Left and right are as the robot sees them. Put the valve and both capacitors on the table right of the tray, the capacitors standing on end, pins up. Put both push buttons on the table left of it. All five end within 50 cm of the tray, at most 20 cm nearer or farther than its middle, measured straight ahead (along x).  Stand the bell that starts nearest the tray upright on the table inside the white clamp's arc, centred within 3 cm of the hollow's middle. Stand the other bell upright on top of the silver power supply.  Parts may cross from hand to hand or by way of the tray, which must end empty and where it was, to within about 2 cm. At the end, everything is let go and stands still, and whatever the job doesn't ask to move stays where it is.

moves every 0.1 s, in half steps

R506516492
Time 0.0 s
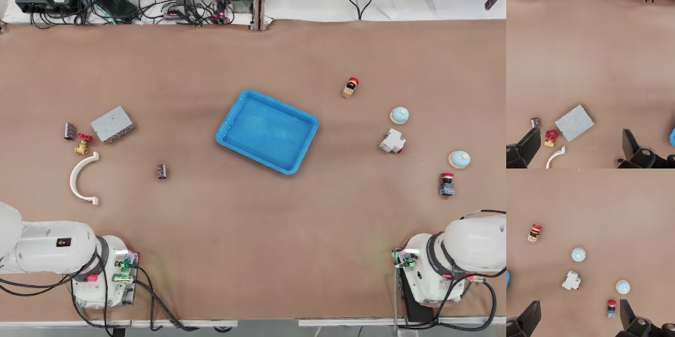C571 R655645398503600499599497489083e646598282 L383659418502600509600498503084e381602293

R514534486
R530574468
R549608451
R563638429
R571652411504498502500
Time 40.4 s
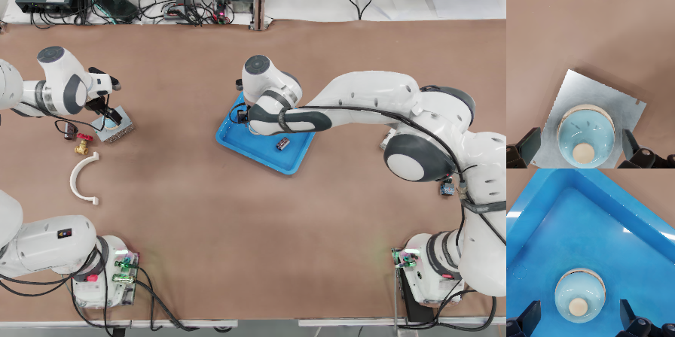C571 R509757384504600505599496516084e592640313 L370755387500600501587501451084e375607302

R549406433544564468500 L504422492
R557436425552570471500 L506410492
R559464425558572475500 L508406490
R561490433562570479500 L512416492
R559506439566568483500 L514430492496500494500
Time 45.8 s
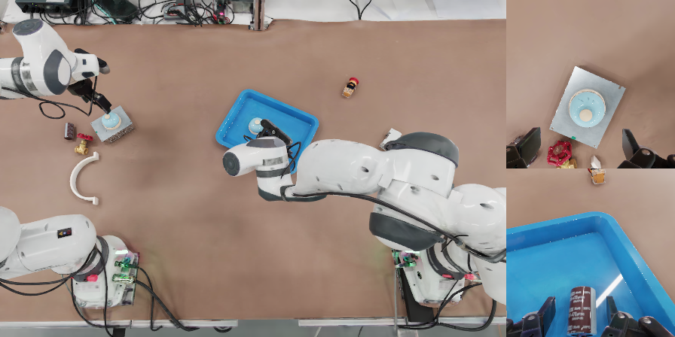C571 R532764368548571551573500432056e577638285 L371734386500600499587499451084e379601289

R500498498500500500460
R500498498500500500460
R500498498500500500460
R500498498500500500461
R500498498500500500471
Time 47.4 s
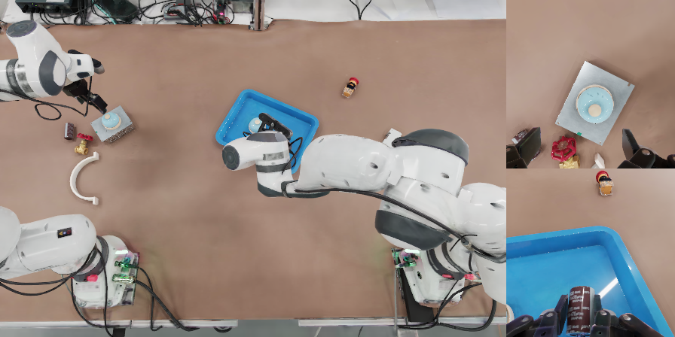C571 R534756370549572549578489438029e580634286 L365735386500600500590500457084e377601289

R612414481402460473490 L398540497500462500500
R620438475392456479490 L386548499500456500500
R618458469390452483490 L380554499498454500500
R612476465390448489490 L382554503498454500500
R604490461390446493490 L382552507498456498500
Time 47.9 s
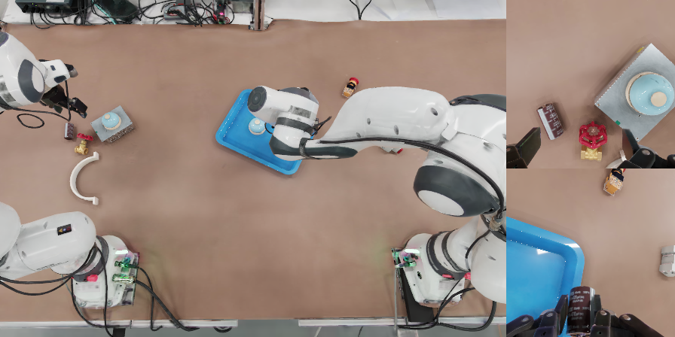C571 R556746371553584514584449484029e595622297 L343741383499600500598501483084e372603293

R598500459390446501490 L396546513498460498500
R594504461392446507490 L410540515498464498500
R588508465392446515490 L436532517498472498500
R584510469392448519490 L456528518500480498500
R576518473394452525490 L476520518500488498500
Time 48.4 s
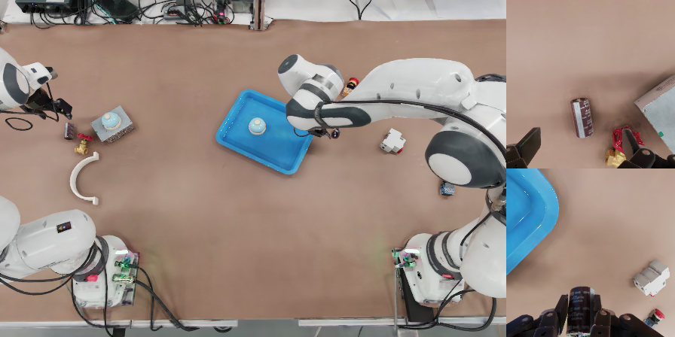C571 R579747367555580477579460547029e604622308 L329746382499600500600501501084e367606298

R568528477398456529490 L488516516500492498500
R544532482416466527490 L494512514
R524528484434476525490 L496510512
R498516484456488520490 L496510512
R480504484472494516490 L496510512
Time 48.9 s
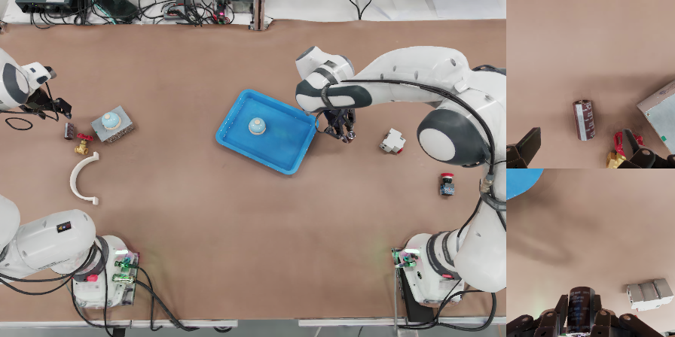C571 R591752366554571455570492571029e607629318 L328746383500600500600500503084e366607299

R472494484482498512490 L496510510
R472488486486500512490 L496510506
R476488486488502510490 L498506504
R480490486488502510490
R486494490490502508490
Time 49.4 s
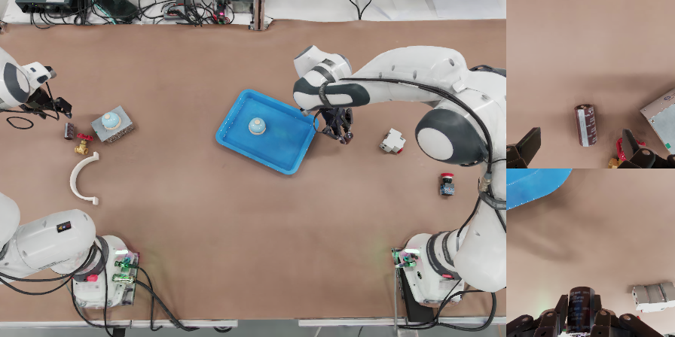C571 R588751365552571452569497572029e607630319 L327748384500600500600500504084e365608301

R492498496494502506490 L504496498
L504496496
L504496496
L502496496
L502496496
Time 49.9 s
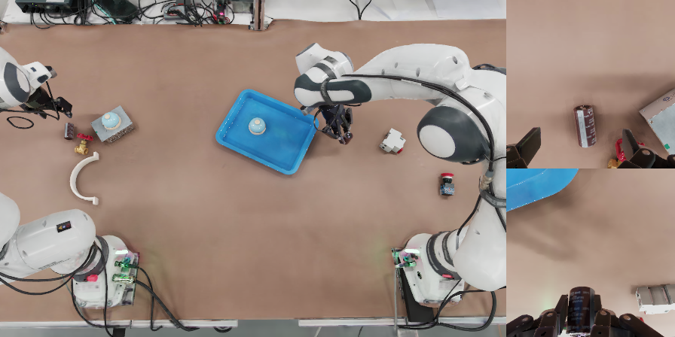C571 R588751364550571450570501571029e608630320 L327748385500600500600500504084e365608301

L502496496
L502496496
L502496496
L502496496
R500506500 L502498496492500500474
R502516500 L500502496486498498474
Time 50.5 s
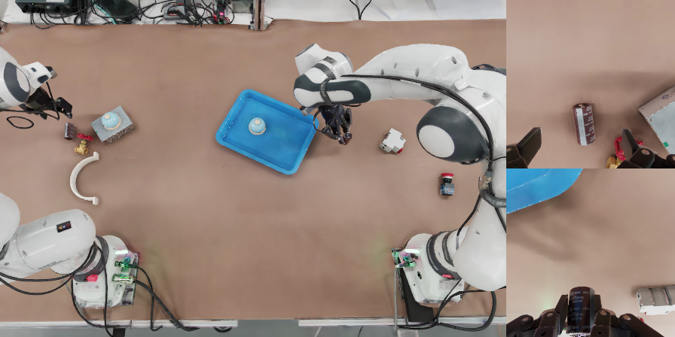C571 R587751364550571450570501572029e608631320 L328748384501600498600499504075e365608302

R502534500 L498506496470496498474
R500550500 L494514502458496498491
R498556504 L488526508448496497500
R498554506 L480540514444498501500
R496544508 L472550516442498503500
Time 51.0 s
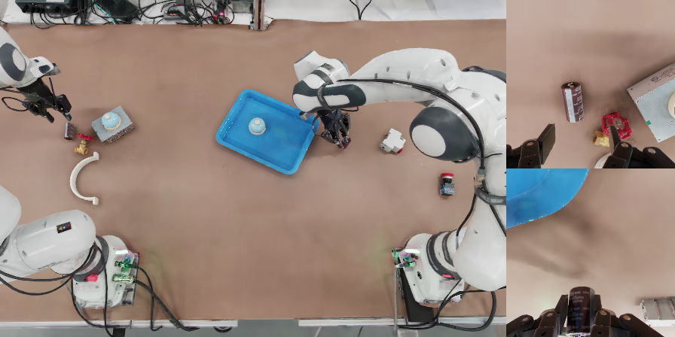C571 R588759363551569449570502572029e606634322 L332747380510595472599493510057e363614309

R496536508 L468554516442498505500
R496526510 L464554514444500505500
R496522508 L462552512446500507500
R498518508 L462552508450502509500
R498516508 L462552506454502509500
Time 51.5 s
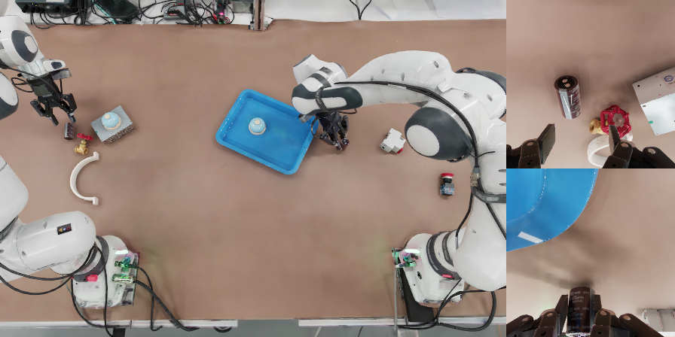C571 R588762363551569449570502572029e606637324 L332752380515580442598492516057e359632326

R498512508 L464562500462504510500
R498510508 L464570496470504512500
R498510508 L466572492480506512500
R498508506 L468566488486508514500
R500508504 L470546490492508514500
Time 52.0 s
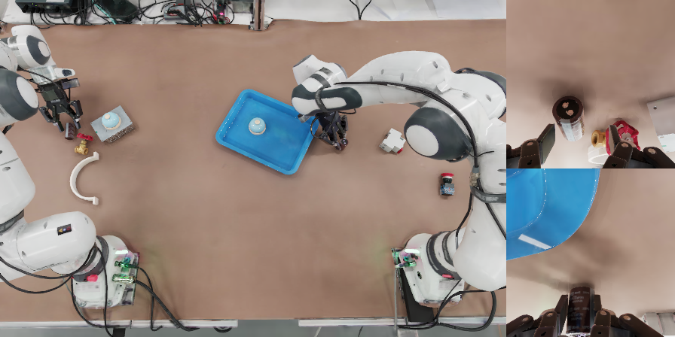C571 R587763364550570450570502572029e605637324 L331762378517571432598494518058e357646334

R502504502 L472526494494508514500
R504502500 L472516498496508514500
R504500500 L470514500496508514500
R506500498 L470514500496508512500
R506500498 L470514498496508512500
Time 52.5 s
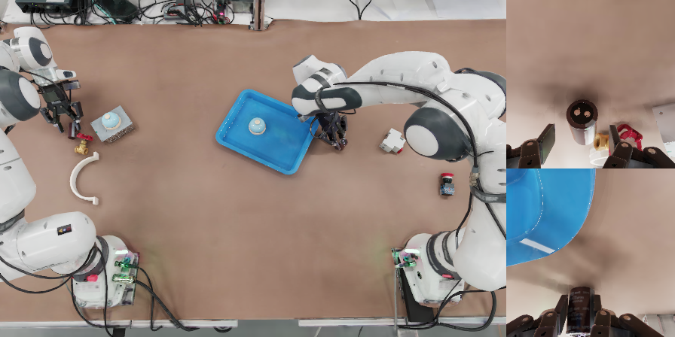C571 R587764365550571450570501571029e605637324 L330763378515571431598496517058e357647335

R506500498 L476514498498508510500
R506500498 L486514500498506508500
R506500498 L492512502
R506500498 L496508504
R506500498 L498504502
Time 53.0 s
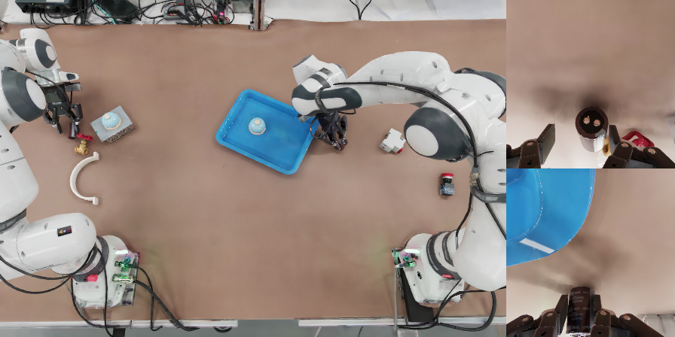C571 R587764365550571450570501571029e605637324 L328765377510570429599500514058e358649336

R506500498 L498500502
R506500498
R506500498
R504500500
hold
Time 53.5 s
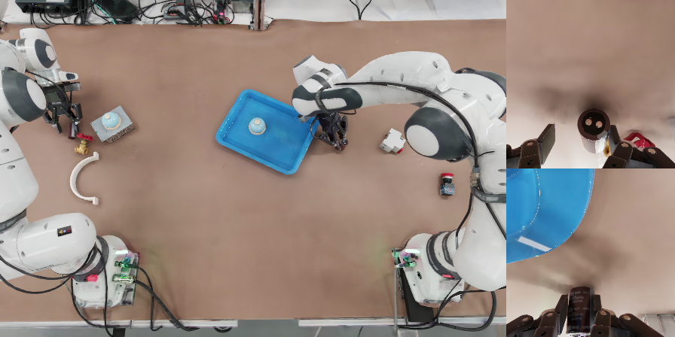C571 R587764364550571450570500571029e605637324 L327765378510570430599500514058e358649336

hold
hold
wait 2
R500500502500500500535 L502498498500498498460
R500500502500500500535 L502498498500498498460
R500500502500500500535 L502498498500498498460
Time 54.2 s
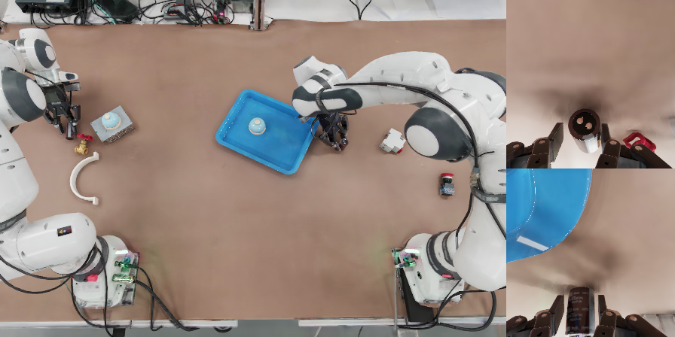C571 R588764364551571450570500572044e605637324 L327765378510570430599501514035e358649336

R498498502500500500526 L504498498500498498460
R494494502500500500513 L504498500500500498471
R492494502 L506498500500500498471
R492494504 L506498500500500498471
R492494504 L506498500
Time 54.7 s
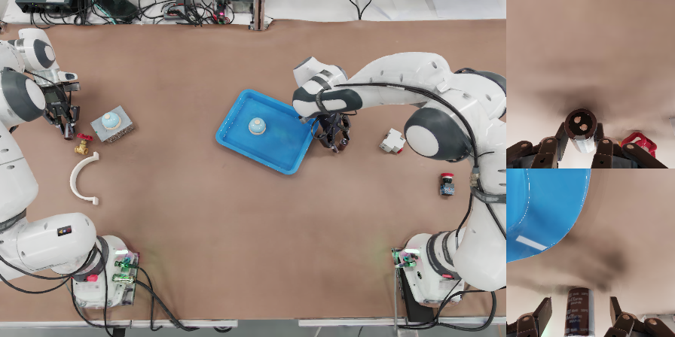C571 R588764364551570451570500572064e605637324 L327765378510570430599500514029e358649336

R494494504 L504498500
R496496502
R498496500
hold
R500488498 L502476498
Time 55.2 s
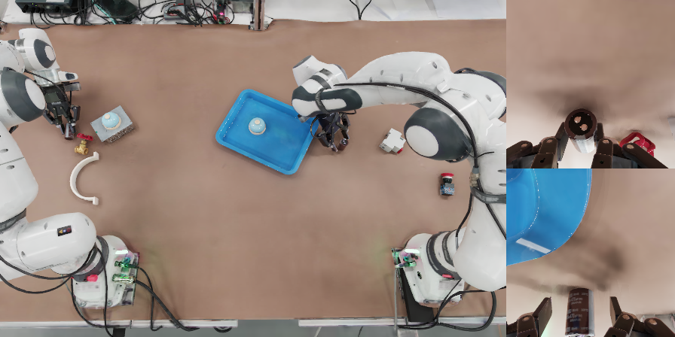C571 R587764365551571451570500572064e605637323 L327765378510570430599500514029e358648335

R498478500 L502454498
R494456504 L504402498
R490434506 L508358498502500498490
R504410504502504502500 L530328498508504496490
R520396502506508504500 L552316497514508494490
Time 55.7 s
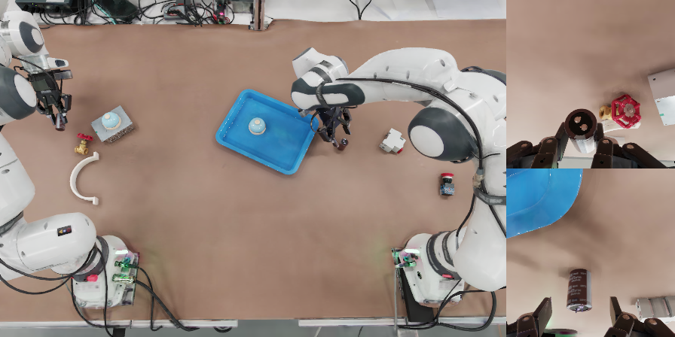C571 R587755367551571451570499571064e607633322 L329745380511572431599499515029e360639331

R558412489510516506500 L588326491520514492490
R594434473514524506500 L616340485524518488490
R623466455516530508500 L650380482528522486490
R633490445518534510500 L672416480532524484490
R633504437518536512500 L686462482536526482490
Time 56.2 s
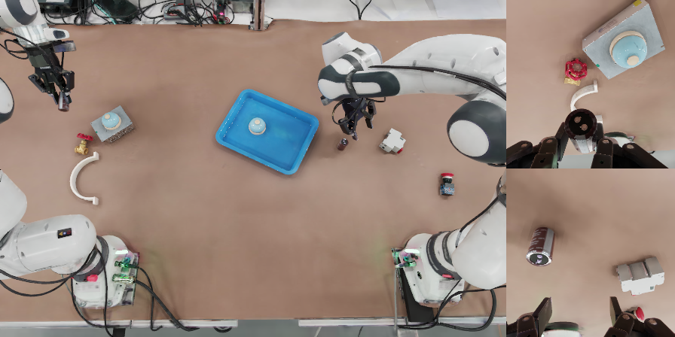C571 R604744366544576452579493560064e618619314 L353718382508582443600491502029e370617315

R627506433520536512500 L690492480538528482490
R619504431520536512500 L690508478536528480490
R613502429518536512500 L686512476536528480490
R609500429518538514500 L684508478534526480490
R609498431518538514500 L682504480534526480490
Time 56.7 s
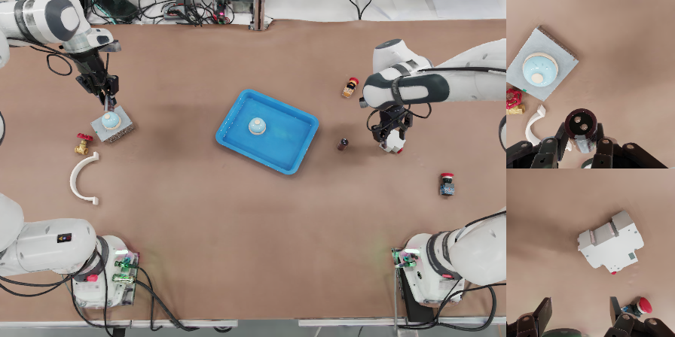C571 R629745356531582452590490542064e631607304 L391718380509591460597483481029e380605299

R607498431518540514500 L682500480534528482490
R605498431518540514500 L682498482534528482490
R603498433518540514500 L682498480532528480490
R601500433516540514500 L682496480532528480490
R601500433516540512500 L680496480530528478490
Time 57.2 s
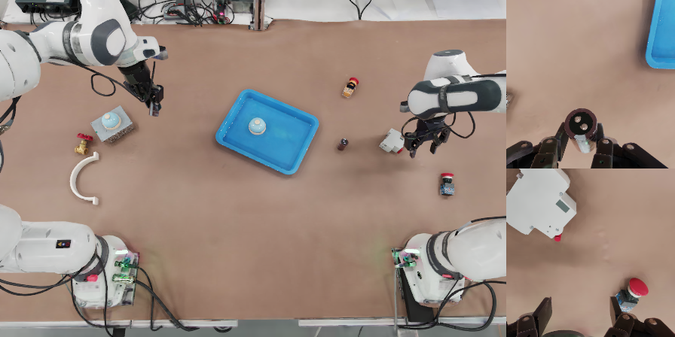C571 R651745345516587452598492518064e642601292 L428718376512597477589479460029e388601289

R601502435516538512500 L680496480530526478490
R601506435514536512500 L680494480528526478490
R603508437514534512500 L680494478528526478490
R593510443512530512500 L682494476528526478490
R583512451510526510500 L684494476528526478490
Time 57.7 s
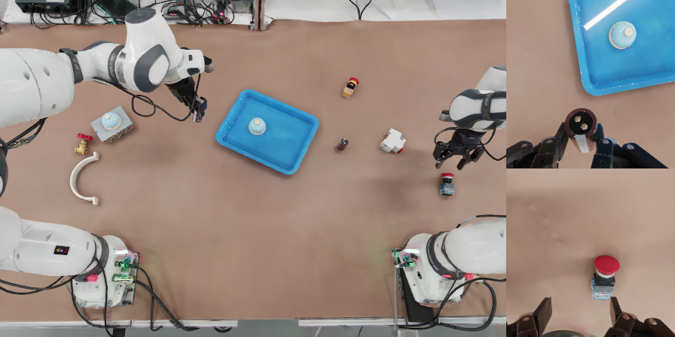C571 R670747333499589454600497491064e650599285 L464718371520598492578479441029e394601286

R558510465510518508500 L686496474526526478490
R540508476508512506500 L690500474524526476490
R520506488508504504500 L692504474522524476490
R508502496508500504500 L694506476522524476490
R504502500508498504500 L698506478522522476490
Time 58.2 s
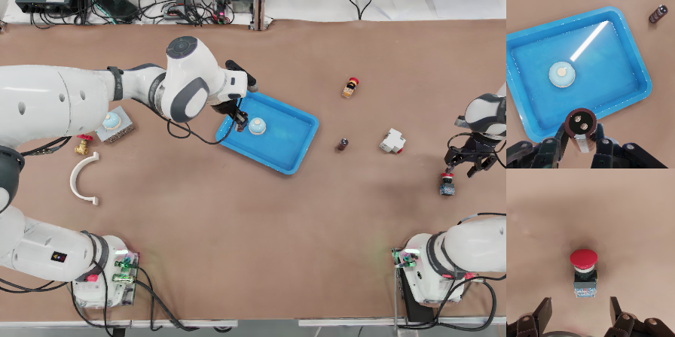C571 R677748329494589455599498483064e653599283 L498717361532595504562482424029e400602287

R504500500508498504500 L700504478522522476490
R504500500508498504500 L700504476522522476490
R504500500508498504500 L702504474522522476490
R502500498506498504500 L702506472524522474490
R500498498 L702508470524522474490
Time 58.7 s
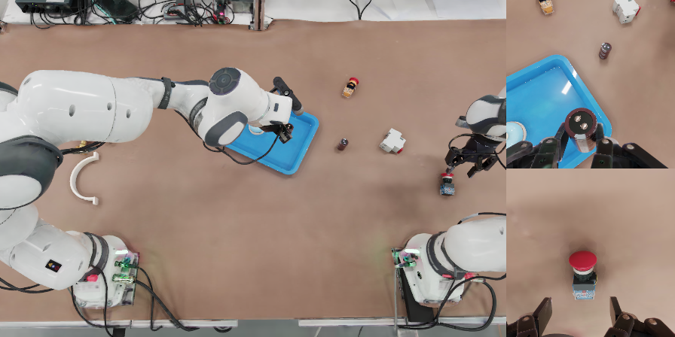C571 R677749330493590457599500484064e653599283 L533716351547588512546487412029e411609295

R498496498 L696532470524520474490
L690554470524518474490
L674592472524516476490
L660624476522516478490
L640648482520514480490
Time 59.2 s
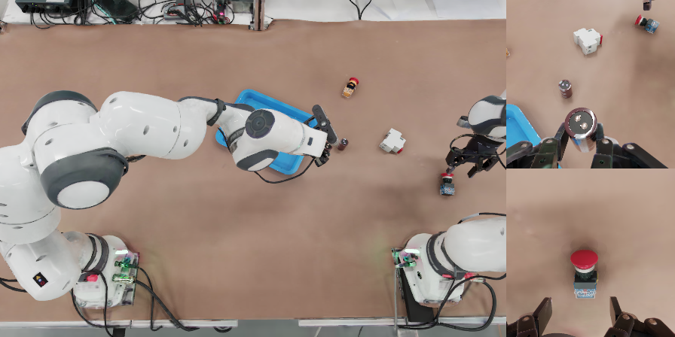C571 R677748329493591459599501485064e653598281 L563728341561578516532494406029e431624298

L626658487520512482490
L600634497516508484490
L580604503514506488490
L556556511510502490490
L538520516508500494490
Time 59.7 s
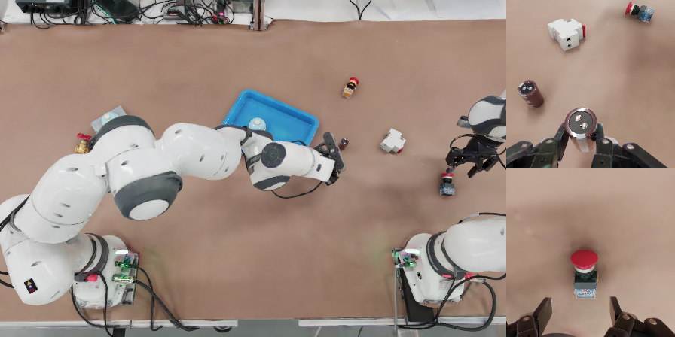C571 R677748329493591459599501485064e653598281 L577750336567573517527498404029e447643298

L526498520508500496490
L518492516506500496490
L512496512
L508504508
L506506506
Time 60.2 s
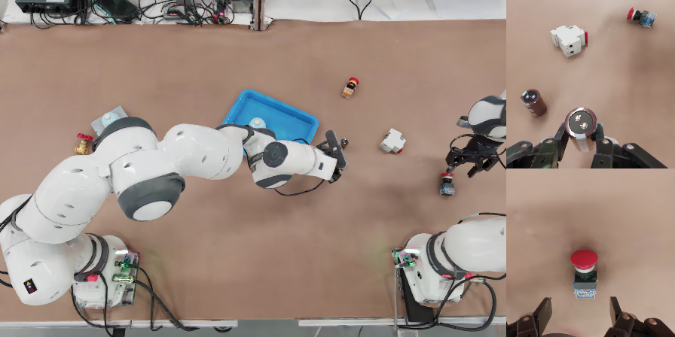C571 R677748329493591459599501485064e653598281 L578749339568571519527499404029e448645298

L506506504
L506506500
L506504500
hold
hold
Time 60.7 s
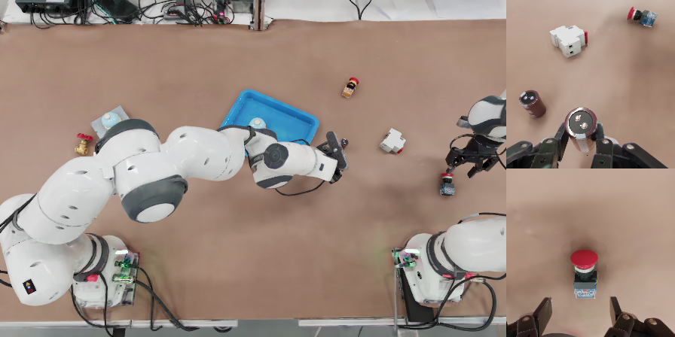C571 R677748329493591459599501485064e653598281 L579750339568571519527500404029e449646298

hold
hold
hold
hold
R500500504
R500500504
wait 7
R498510494 L496518500
R496522488 L496538500
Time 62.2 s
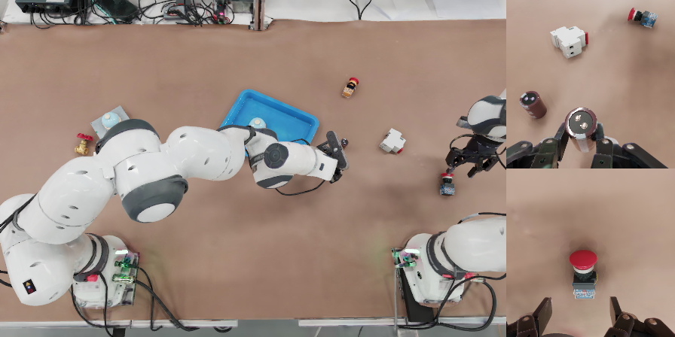C571 R677748329493591458599501485064e653599283 L579750339568571519527500404029e449647298

R494548476 L498554500
R492572466 L500566500
R492580462 L504560500
R494578466 L510550500
R496564474 L514534502
